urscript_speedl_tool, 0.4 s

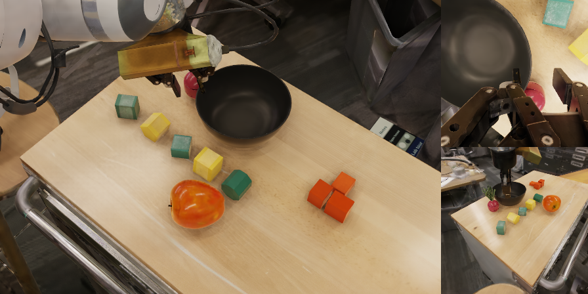R -53 691 596, 22 98 0, -98 22 -3, 40. Camera 793, 0 83 56, 100 0 0

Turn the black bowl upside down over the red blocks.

speedl(in_tool([0.001, -0.001, 0.007, 0.00, 0.00, 0.00]), a=5)
rq_move(139)
